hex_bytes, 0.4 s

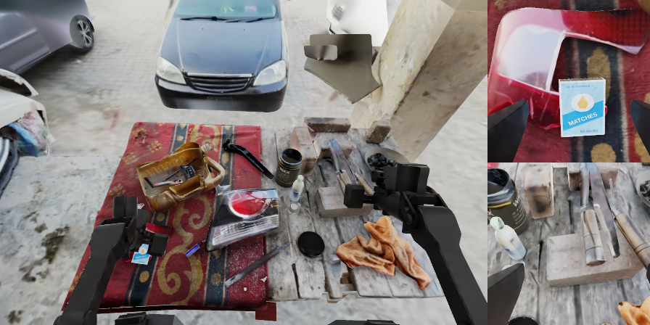R 377 585 411, 2 66 75, 100 1 -4, 86. L -306 752 322, -16 92 35, 98 20 -9, 70. Camera 851, 2 75 66, 100 -3 0

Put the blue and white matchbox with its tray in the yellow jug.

80080080080080080000076A82A82485781781030B
